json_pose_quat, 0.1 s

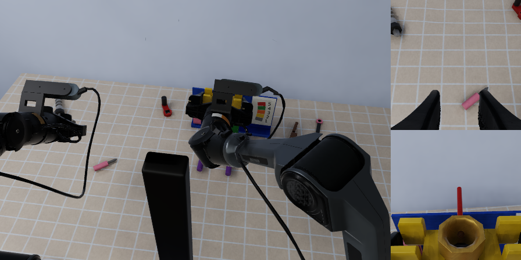R 446 -19 173, 94 -3 -33, -4 -100 -2, 90. L 287 298 206, 72 2 -69, 2 -100 0, 27. Camera -191 -49 766, 67 10 -74, 15 -99 0
{"right": {"position": [0.446, -0.019, 0.173], "rotation": [0.003, 0.816, -0.021, 0.578], "gripper": 0.090}, "left": {"position": [0.287, 0.298, 0.206], "rotation": [0.006, -0.920, -0.010, -0.392], "gripper": 0.027}}

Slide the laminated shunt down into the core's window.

{"right": {"position": [0.445, -0.020, 0.159], "rotation": [0.008, 0.817, -0.018, 0.576], "gripper": 0.076}, "left": {"gripper": 0.028}}
